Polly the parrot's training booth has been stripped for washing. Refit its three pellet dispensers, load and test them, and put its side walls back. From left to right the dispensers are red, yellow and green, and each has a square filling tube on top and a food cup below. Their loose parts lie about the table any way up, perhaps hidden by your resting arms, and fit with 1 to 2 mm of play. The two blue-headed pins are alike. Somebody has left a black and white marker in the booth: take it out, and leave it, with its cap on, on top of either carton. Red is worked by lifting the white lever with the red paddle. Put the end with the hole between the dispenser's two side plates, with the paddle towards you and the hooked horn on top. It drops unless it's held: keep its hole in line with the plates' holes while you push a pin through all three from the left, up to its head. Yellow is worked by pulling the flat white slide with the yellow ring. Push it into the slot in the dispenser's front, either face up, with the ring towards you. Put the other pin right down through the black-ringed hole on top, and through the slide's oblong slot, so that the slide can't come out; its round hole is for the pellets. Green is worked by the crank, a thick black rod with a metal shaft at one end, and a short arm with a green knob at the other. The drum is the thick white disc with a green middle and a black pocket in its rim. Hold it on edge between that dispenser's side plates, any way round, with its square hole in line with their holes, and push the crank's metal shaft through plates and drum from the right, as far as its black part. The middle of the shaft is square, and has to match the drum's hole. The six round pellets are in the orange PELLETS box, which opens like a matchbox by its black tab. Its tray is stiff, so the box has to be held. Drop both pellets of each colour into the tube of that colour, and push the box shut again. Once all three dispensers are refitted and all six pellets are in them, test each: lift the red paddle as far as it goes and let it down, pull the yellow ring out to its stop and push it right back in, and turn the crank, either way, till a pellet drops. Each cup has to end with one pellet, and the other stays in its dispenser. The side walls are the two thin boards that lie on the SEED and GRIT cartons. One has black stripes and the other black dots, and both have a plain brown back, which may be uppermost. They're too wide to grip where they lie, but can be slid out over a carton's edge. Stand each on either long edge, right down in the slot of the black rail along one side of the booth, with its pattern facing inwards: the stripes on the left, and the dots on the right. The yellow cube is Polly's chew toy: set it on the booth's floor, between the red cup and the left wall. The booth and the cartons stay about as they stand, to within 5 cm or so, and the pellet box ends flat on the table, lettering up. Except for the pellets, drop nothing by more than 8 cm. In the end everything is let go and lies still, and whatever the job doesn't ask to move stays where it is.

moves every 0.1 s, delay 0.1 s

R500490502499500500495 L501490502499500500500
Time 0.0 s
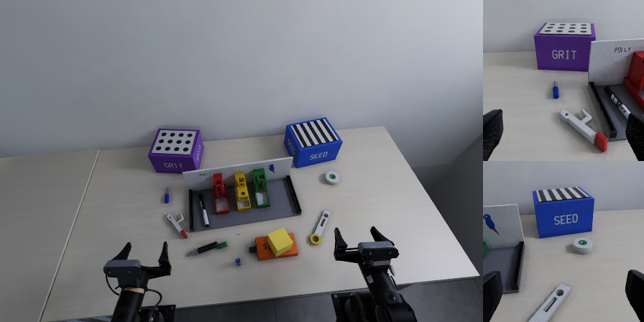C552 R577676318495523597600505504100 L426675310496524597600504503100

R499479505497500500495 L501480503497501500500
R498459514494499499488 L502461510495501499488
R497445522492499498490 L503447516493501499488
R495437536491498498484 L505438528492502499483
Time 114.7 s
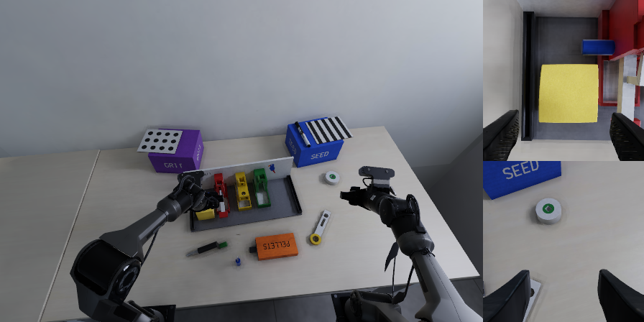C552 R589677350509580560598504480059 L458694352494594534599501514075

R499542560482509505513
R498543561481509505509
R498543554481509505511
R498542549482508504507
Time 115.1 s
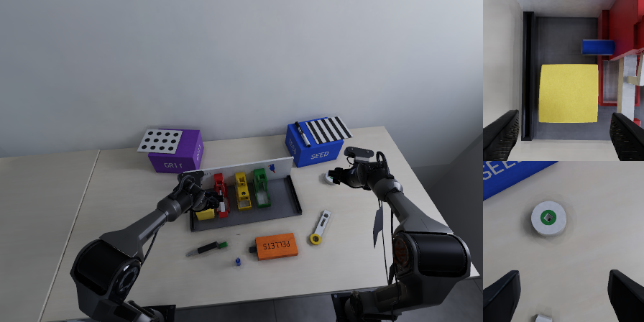C552 R588691372509590542595505470075 L458694352494594534599501514075

R498535538484506504508
R497529530486505503505
R496520517490504503500
R495515510492503502500
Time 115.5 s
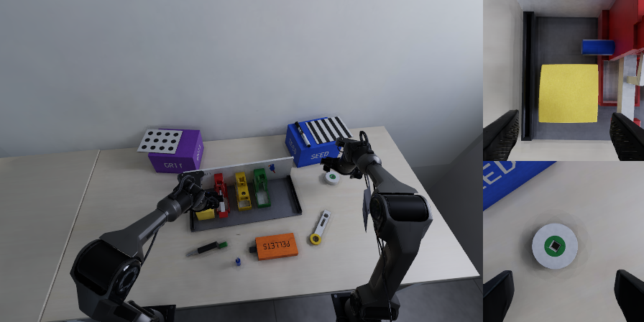C552 R589700385509595529593503464082 L458694352494594534599501514075

R495509502495502501500
R495506498496501501500
R496504496497500501500
R496503496
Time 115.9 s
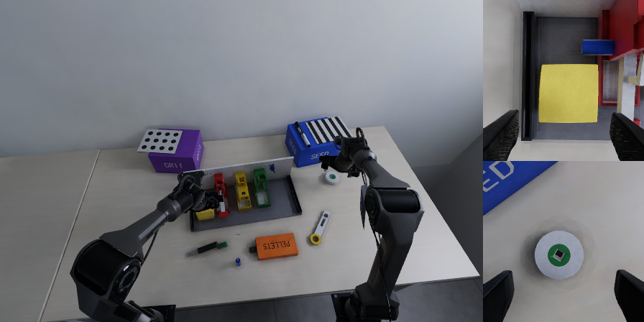C552 R588702386508596527592503462082 L458694352494594534599501514075

R496503496
R497503496
R497504496
R497504495
R497504495
R497504495
R497504495
R497504495
R497504495
R497504496
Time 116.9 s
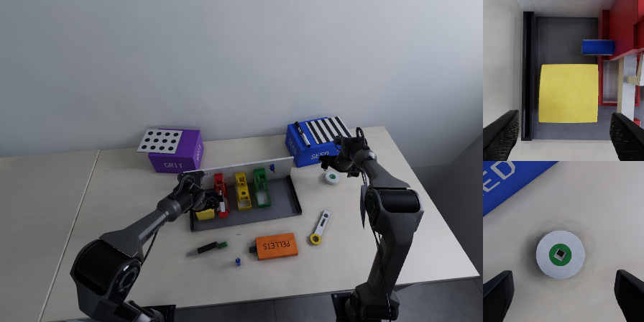C552 R588701386508596526592503462082 L458694352494594534599501514075

R498503497
R498502498
R499501498
hold
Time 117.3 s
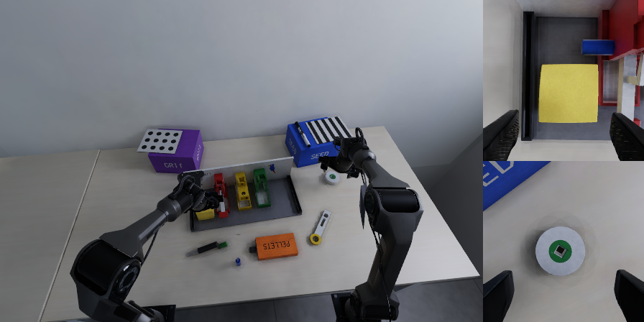C552 R587702386508596525592502462082 L458694352494594534599501514075

hold
R500511502499498500500
R500521506499495500500
R501528509500493499500
R502527511501492499500
R503523510501494499500
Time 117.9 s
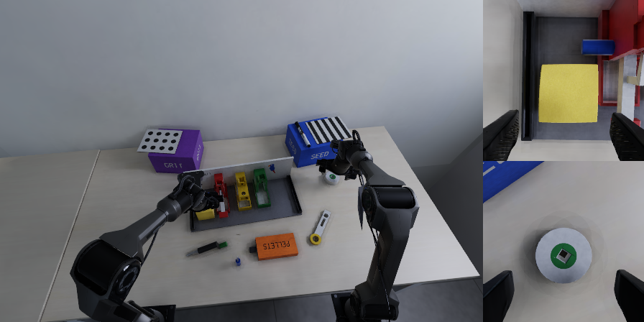C552 R587709387507597524595501468082 L458694352494594534599501514075

R502519507501496500500
R503515506
R504512506
R505510505
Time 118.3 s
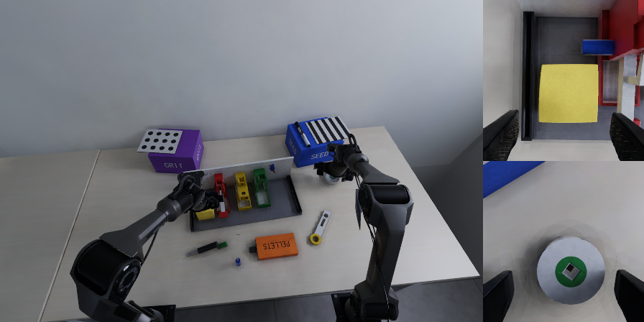C552 R586715389506597524596502471082 L458694352494594534599501514075

R505509504
R505508504
R504506504
R504505504
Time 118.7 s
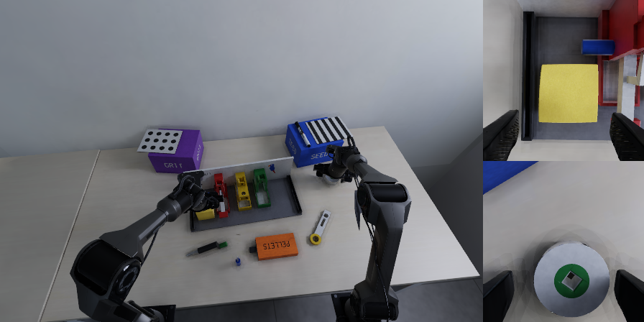C552 R587718389505597524596502471082 L458694352494594534599501514075

R504505504
R504503503
R504501503
R505499503
